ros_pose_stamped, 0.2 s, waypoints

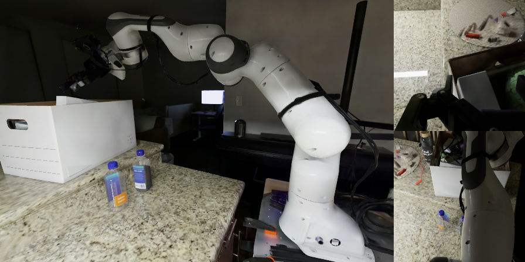R 762 220 425, 8 79 -60, 100 -9 1, 80. Camera 109 525 407, 44 -87 -24, -89 -45 -2
pose: {position: {x: 0.7621, y: 0.2202, z: 0.4249}, orientation: {x: -0.659, y: -0.606, z: -0.332, w: 0.297}}
gripper: {position: 0.0801}

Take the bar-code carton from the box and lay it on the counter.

pose: {position: {x: 0.7632, y: 0.2228, z: 0.4041}, orientation: {x: -0.653, y: -0.616, z: -0.323, w: 0.300}}
gripper: {position: 0.0788}
